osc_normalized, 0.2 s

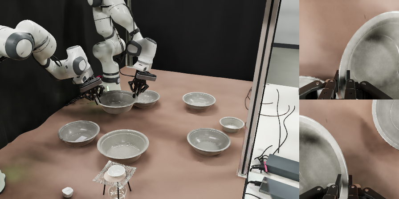R 123 155 133, 21 21 -96, -68 -68 -30, 15. L 287 320 129, -21 -23 -95, -68 -66 31, 15. Camera 984 -1109 860, -35 83 -43, 92 39 0

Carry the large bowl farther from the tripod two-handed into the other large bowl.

[-0.002, 0.002, 0.000, 0.000, 0.000, 0.000, 1.00, 0.000, 0.000, 0.000, 0.000, 0.000, 0.000, 1.00]
